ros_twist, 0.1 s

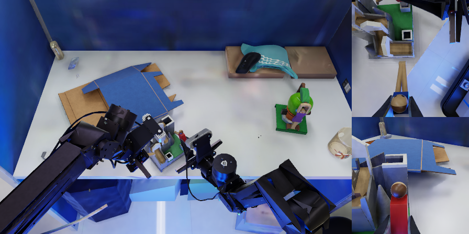R 430 -51 91, 83 54 -12, 54 -84 1, 14. L 344 74 174, 31 -35 -89, -82 -56 -6, 14. Camera -6 3 854, 57 -3 -82, -6 -100 0

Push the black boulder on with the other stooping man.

right_twist: {linear: {x: 0.000, y: -0.001, z: 0.009}, angular: {x: 0.02, y: -0.04, z: 0.00}}
right_gripper: {position: 0.000}
left_twist: {linear: {x: 0.000, y: 0.000, z: 0.000}, angular: {x: 0.00, y: 0.00, z: 0.00}}
left_gripper: {position: 0.000}
